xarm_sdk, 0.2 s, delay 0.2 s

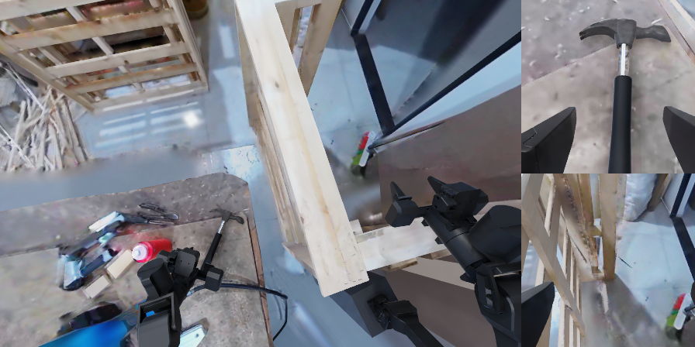R 346 -380 347, 81 -24 -54, -29 -96 -1, 86. L 412 174 132, 41 -39 -82, -67 -74 2, 56. Camera 400 -22 856, 22 -10 -97, -42 -91 0
right.set_servo_cartesian([345.8, -380.3, 347.4, -178.9, -57.3, -17.6])
right.set_gripper_position(850)
left.set_servo_cartesian([412.4, 174.1, 132.3, 178.8, -34.5, -41.2])
left.set_gripper_position(549)

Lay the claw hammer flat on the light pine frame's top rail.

right.set_servo_cartesian([346.1, -379.8, 347.7, -178.9, -57.3, -17.5])
left.set_servo_cartesian([415.1, 165.7, 89.1, 178.3, -34.2, -44.0])
left.set_gripper_position(553)
